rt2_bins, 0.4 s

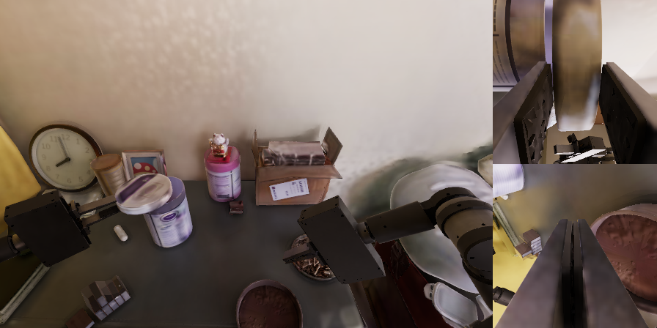R 421 -99 149, 14 73 -67, -40 -58 -71, 0. L 526 331 201, 63 -77 -1, 0 -1 100, 24. Base. Camera 145 0 583, 83 0 -56, 0 -100 0

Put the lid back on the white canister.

0 128 128 128 128 128 128 255 129 129 129 126 128 129 255 128 128 128
